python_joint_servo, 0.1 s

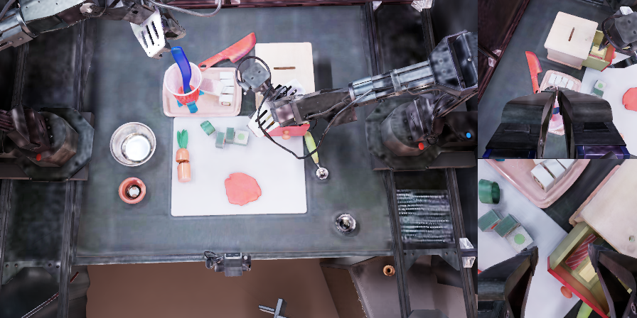R joints 7 -2 25 -31 55 69, 44 -85 144, 39 27 -88, 68 -73 7, 51. L joints 20 -17 6 1 62 -1, 135 93 347, 21 -59 -78, -94 -33 0, 0. Camera -307 -7 1070, 24 -1 -97, -3 -100 1
right.servo_j([0.115, -0.028, 0.443, -0.545, 0.957, 1.199])
right.gripper.move(0.051)
left.servo_j([0.351, -0.291, 0.112, 0.020, 1.079, -0.017])
left.gripper.move(0.000)

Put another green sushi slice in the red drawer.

right.servo_j([0.084, 0.035, 0.419, -0.473, 0.828, 0.986])
right.gripper.move(0.056)
